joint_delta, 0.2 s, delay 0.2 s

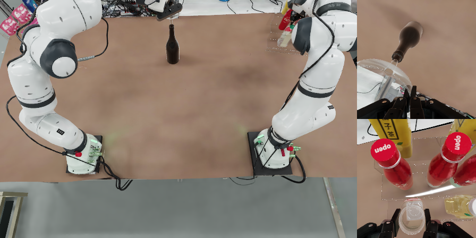R joints 15 24 -36 -109 29 147 -23, 676 -736 217, 33 -8 -94, -23 -97 0, 42. L joints -31 23 -19 -78 29 110 97, 576 64 398, 38 8 -92, -46 88 -11, 5. Camera -304 -4 1158, 37 -1 -93, -3 -100 -1

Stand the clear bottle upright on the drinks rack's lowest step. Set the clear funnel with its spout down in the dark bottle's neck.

R500500500500500500500460 L502498499491499506498495
